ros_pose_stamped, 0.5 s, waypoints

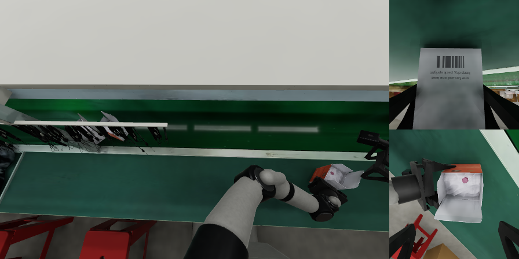R 294 -387 239, -15 14 -98, 76 -62 -20, 89. L 253 -362 51, 56 -46 -68, 63 77 0, 64. Camera 171 174 794, 41 6 -91, 4 -100 -4
right_pose: {position: {x: 0.2942, y: -0.3870, z: 0.2387}, orientation: {x: -0.898, y: -0.428, z: 0.040, w: 0.094}}
right_gripper: {position: 0.0892}
left_pose: {position: {x: 0.2530, y: -0.3616, z: 0.0510}, orientation: {x: 0.308, y: 0.864, z: -0.136, w: 0.374}}
left_gripper: {position: 0.0638}

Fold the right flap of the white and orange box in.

right_pose: {position: {x: 0.2921, y: -0.3889, z: 0.2271}, orientation: {x: -0.898, y: -0.428, z: 0.043, w: 0.097}}
left_pose: {position: {x: 0.2505, y: -0.3655, z: 0.0485}, orientation: {x: 0.307, y: 0.862, z: -0.136, w: 0.380}}
left_gripper: {position: 0.0600}
